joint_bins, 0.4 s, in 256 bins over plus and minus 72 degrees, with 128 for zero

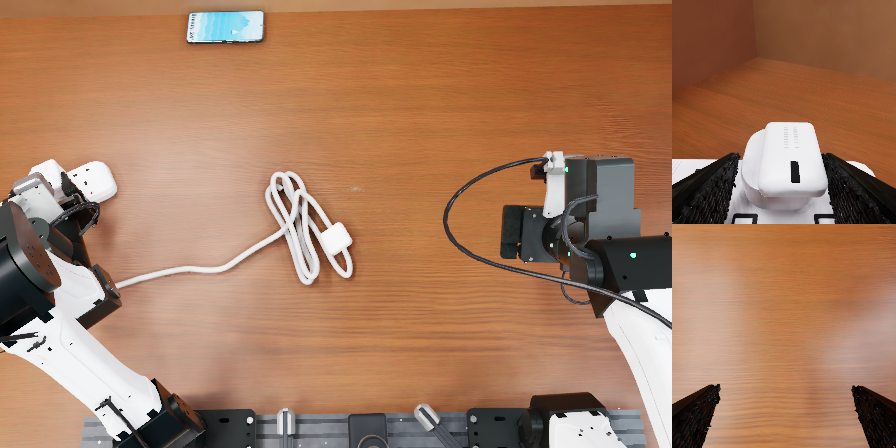R joints 4 63 49 -48 3 4, 268 -245 164, 49 -4 -87, -4 -100 2, 88. L joints 36 127 33 82 9 2, 380 502 59, 87 46 -20, 47 -88 0, 55. Camera 20 20 873, 33 2 -94, -1 -100 -2

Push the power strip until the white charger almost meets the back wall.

128 128 128 128 128 128 255 127 134 145 117 134 129 40
